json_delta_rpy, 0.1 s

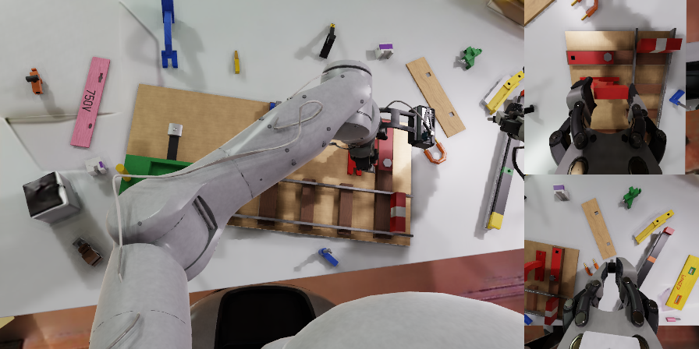R 450 -395 141, 60 5 -80, 6 -100 -2, 13. L 381 -130 99, -6 -50 -87, -99 12 0, 57. Camera 155 195 868, 23 -14 -96, -3 -99 14

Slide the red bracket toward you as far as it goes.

{"right": {"grip": 0.00}, "left": {"position": {"x": 0.3, "y": 0.5, "z": -0.2}, "rotation": {"roll": 0.1, "pitch": -0.1, "yaw": -0.3}, "grip": 0.13}}
